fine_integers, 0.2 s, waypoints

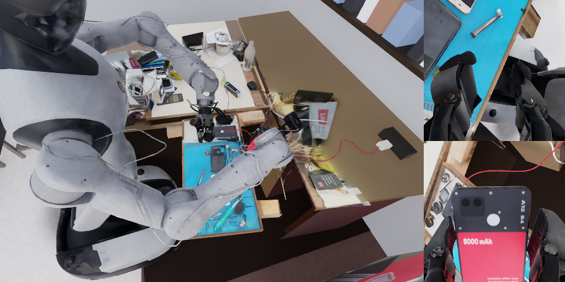R 605 -126 229, 40 56 -73, 36 -82 -44, 80. L 366 -5 150, -23 -71 -66, -79 -25 55, 32. Camera 244 -528 927, 16 54 -83, 96 -28 0
60462,-12620,22856,-24802,-3200,-6791,8009,36635,-468,15026,19892,-11644,2201,3200

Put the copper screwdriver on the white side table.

61916,-14433,23058,-25809,-4341,-7433,6009,35874,-2710,13105,19016,-14515,2494,3155
